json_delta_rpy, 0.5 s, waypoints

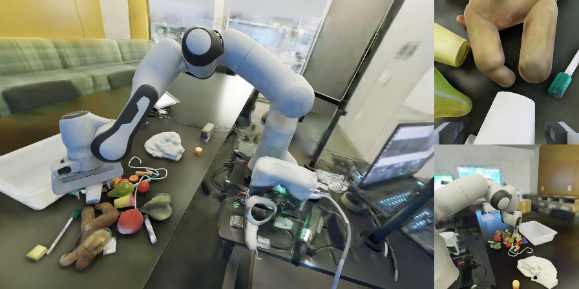R 582 322 45, -9 12 -99, 54 84 6, 70. Camera 99 640 587, 16 -83 -54, -95 -28 14

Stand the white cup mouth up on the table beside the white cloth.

{"arm": {"position": {"x": 1.4, "y": 1.0, "z": -1.3}, "rotation": {"roll": 0.1, "pitch": 0.0, "yaw": -0.3}}}
